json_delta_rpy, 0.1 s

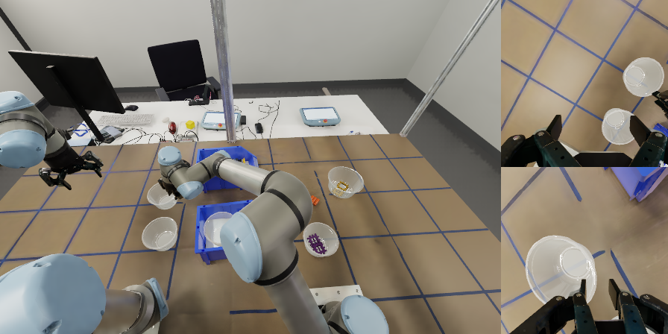R 519 258 113, 14 25 -96, -48 -83 -29, 34. L 425 472 348, 4 2 -100, 52 -85 0, 90. Camera -48 -67 901, 67 -4 -74, -6 -100 0

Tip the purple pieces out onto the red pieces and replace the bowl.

{}
